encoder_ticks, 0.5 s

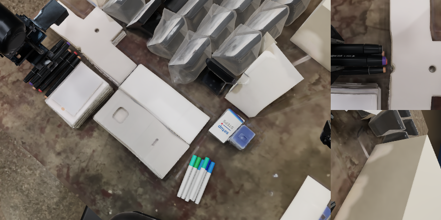R joints 11 -9 -15 -116 8 47 36, 457 -334 200, 78 20 -59, 25 -97 0, 107. L joints -54 62 -86 -77 74 56 -4, 369 447 88, 4 -1 -100, -35 -94 0, 32. Camera 189 33 1093, 16 6 -99, 34 -94 0
2172,1940,1873,732,2143,2581,2454,107,1435,2754,1075,1168,2891,2689,2005,32

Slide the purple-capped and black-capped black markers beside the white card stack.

2172,1940,1873,732,2143,2581,2454,107,1486,2661,1087,1369,2758,2611,1865,0
